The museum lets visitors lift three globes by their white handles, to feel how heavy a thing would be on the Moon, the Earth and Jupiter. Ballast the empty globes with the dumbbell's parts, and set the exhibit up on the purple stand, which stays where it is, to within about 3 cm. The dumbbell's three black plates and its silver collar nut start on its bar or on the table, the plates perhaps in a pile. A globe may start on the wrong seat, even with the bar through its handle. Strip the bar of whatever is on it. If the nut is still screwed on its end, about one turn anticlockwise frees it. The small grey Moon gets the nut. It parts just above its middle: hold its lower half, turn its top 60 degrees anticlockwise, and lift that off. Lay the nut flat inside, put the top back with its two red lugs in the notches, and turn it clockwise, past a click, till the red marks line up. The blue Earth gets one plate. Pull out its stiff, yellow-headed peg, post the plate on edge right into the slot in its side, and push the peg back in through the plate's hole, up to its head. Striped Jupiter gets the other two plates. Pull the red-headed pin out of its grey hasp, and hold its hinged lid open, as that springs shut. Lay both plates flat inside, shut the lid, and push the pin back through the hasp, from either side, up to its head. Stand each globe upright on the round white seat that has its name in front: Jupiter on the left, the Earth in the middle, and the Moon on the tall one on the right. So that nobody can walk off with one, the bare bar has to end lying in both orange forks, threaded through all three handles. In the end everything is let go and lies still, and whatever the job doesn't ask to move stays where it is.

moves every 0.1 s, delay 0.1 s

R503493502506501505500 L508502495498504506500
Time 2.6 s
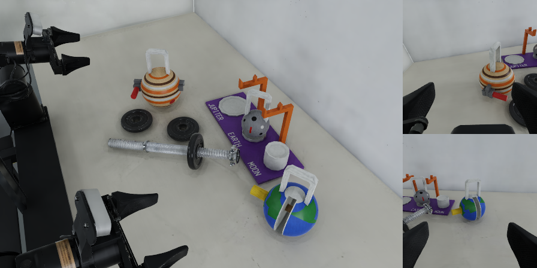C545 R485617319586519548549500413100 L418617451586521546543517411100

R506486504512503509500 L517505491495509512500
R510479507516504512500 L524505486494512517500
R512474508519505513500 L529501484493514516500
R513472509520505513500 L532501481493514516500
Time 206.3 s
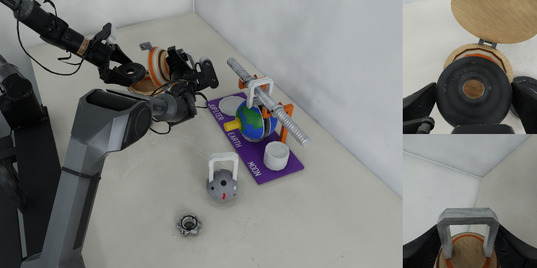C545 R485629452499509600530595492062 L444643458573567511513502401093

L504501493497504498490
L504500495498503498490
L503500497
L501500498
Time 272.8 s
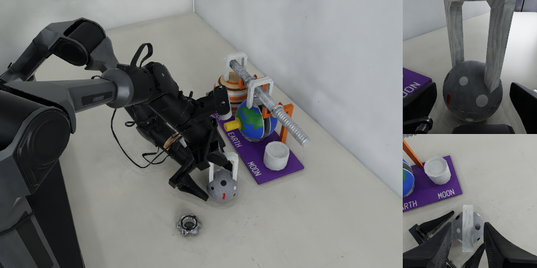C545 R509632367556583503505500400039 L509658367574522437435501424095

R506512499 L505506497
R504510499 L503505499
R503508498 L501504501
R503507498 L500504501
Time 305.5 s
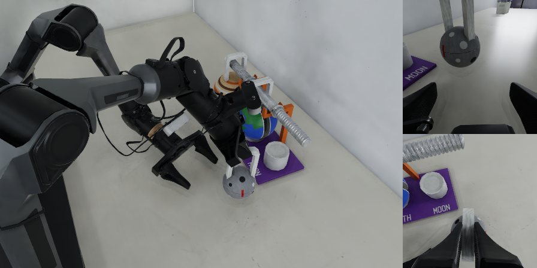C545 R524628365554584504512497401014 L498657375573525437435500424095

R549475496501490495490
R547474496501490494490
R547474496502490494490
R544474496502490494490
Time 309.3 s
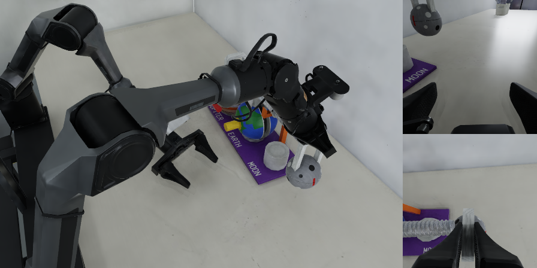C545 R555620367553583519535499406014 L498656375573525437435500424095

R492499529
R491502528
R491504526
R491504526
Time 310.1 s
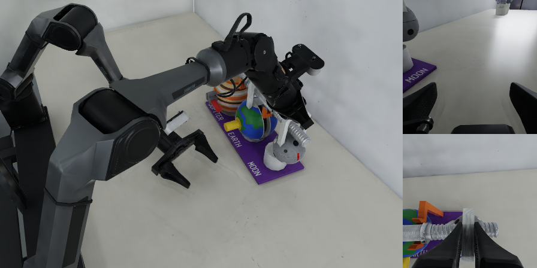C545 R549619384554581521536500407014 L498656375573525437435500424095

R495504515
R496503514
R497503513
R496503512
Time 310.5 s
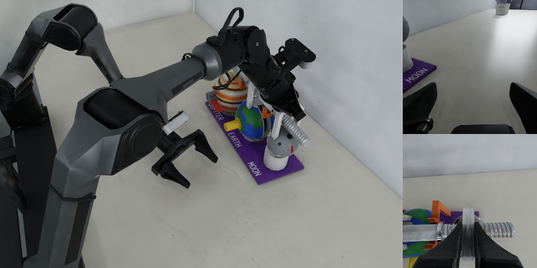C545 R547619389554581521536500407014 L498656375573525437435500424095

R497504508
R499504505
R500504503
R500507503
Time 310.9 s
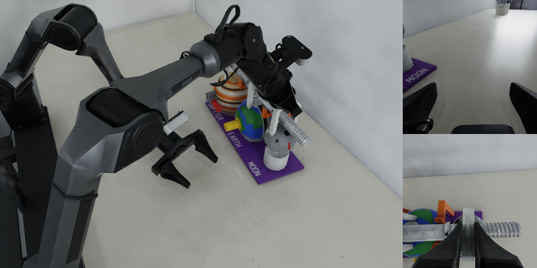C545 R546619391554581521536500407014 L498656375573525437435500424095

R500510502
R500509502
R500511503
R501511504501499500490
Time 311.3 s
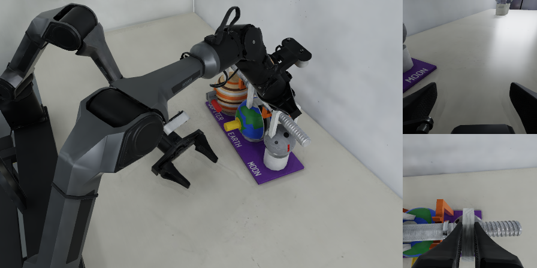C545 R546620390554582520535499406014 L498656375573525437435500424095

R501510504
R501507504
R501504503
R501504503
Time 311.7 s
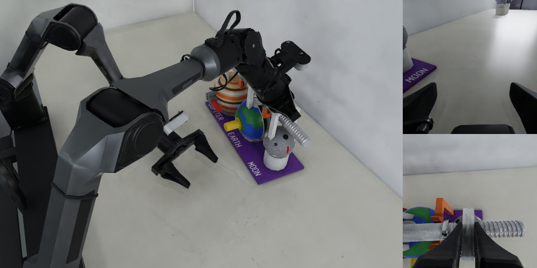C545 R546622390554582520536499407014 L498656375573525437435500424095

R501504503
R501504503
R501504502
R500504501
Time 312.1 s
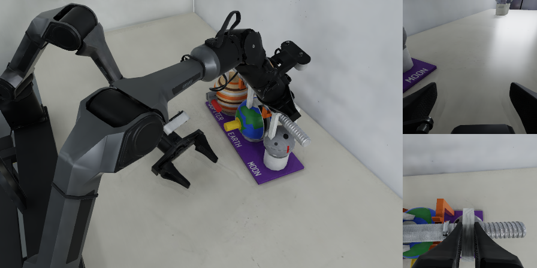C545 R546622391554582521536500407014 L498656375573525437435500424095

R500503501
R500503500
R500503500
R500503500
R500503500
R500503500
R500502500
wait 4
R500501500499500501527
R500501500499500501527
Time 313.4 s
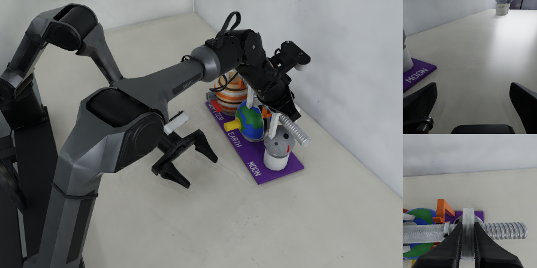C545 R546622391554581521536500407017 L498656375573525437435500424095

R499501499499500501519
R498500498
R498500498
R498500498
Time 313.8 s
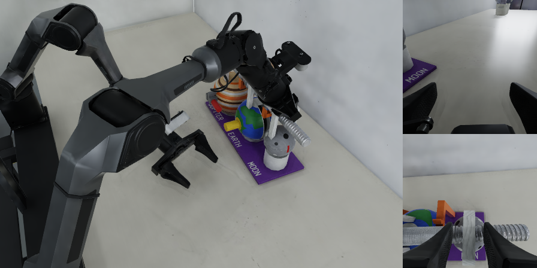C545 R546623391554581521536500407039 L498656375573525437435500424095

R499499499
R489483496
R480468492
R471454489
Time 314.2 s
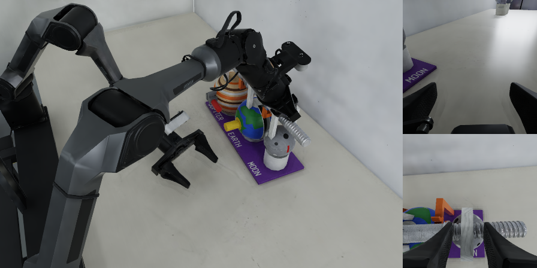C545 R545621390553582520535500406039 L498656375573525437435500424095

R466448487
R467462488
R473477490
R479489492
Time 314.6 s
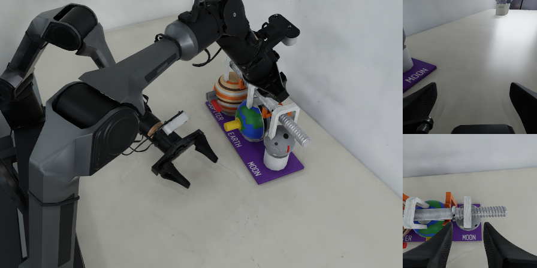C545 R535604387554581521536501407039 L498656375573525437435500424095

R484495493
R487496494
R490495495
R491495495
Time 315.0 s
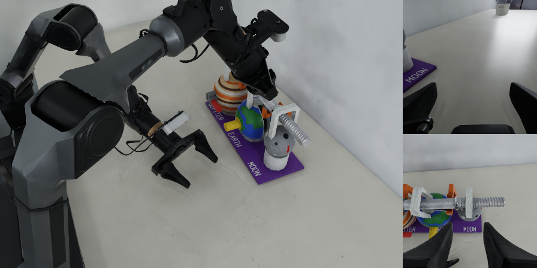C545 R530603385553582521536501407039 L498656375573525437435500424095

R492495495
R492495494
R492495494
R495497496
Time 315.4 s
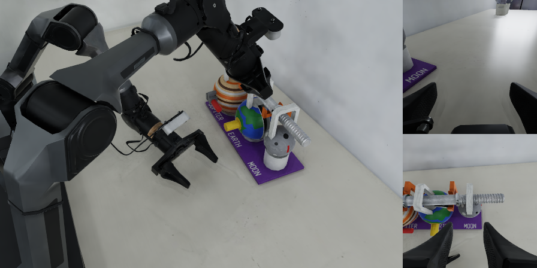C545 R528601384553582521536501407039 L498656375573525437435500424095

R497498497
R499499497
R499499497
R499499497
R500499497
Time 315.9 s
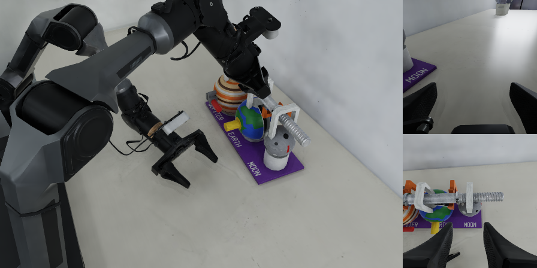C545 R527601384553582521536500407039 L498656375573525437435500424095

R500499498
hold
hold
hold
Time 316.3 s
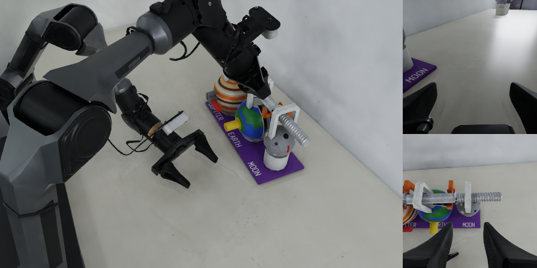C545 R527601383554582521536500407039 L498656375573525437435500424095

hold
hold
hold
hold
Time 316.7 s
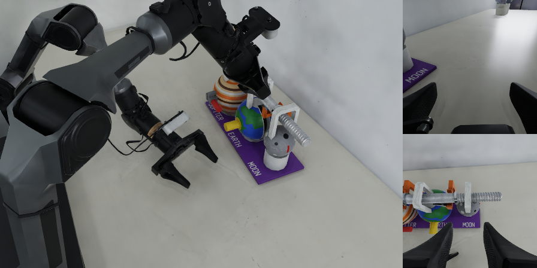C545 R527601383554582520536500407039 L498656375573525437435500424095

hold
hold
hold
hold
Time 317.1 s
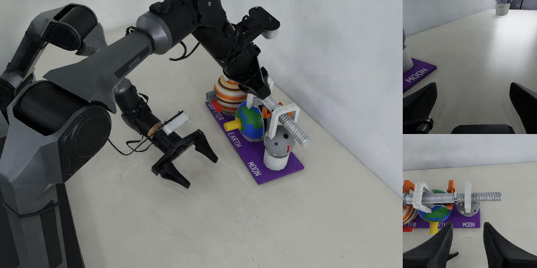C545 R527601383554582520536500407039 L498656375573525437435500424095

hold
hold
hold
hold
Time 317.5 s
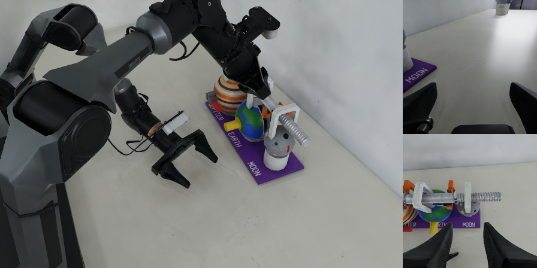C545 R527601383554582520536500407039 L498656375573525437435500424095

done
